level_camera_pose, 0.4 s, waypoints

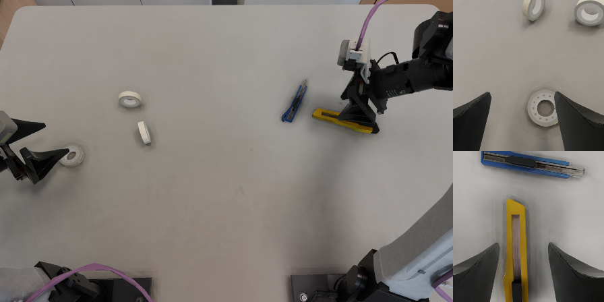R 265 535 338, -64 74 20, 29 -1 96, 53. L -340 514 243, 62 32 72, 71 18 -68, 70. Camera 580, 1 92 39, 100 -1 0
R566634334436574520529499596053 L415628311562532572571518432070

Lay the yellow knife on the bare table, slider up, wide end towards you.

R566640332436574518528502596054 L415628311561532572571518432070
